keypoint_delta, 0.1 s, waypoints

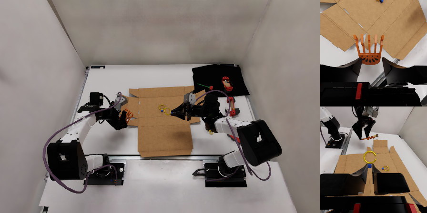R 53 769 460, -99 7 13, 12 -12 98, 10. L -227 840 453, 56 74 37, 69 -17 -71, 69. Camera 946, -2 84 54, 100 2 0

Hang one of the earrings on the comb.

R486487491501498511499501491 L537494535508474484598452448
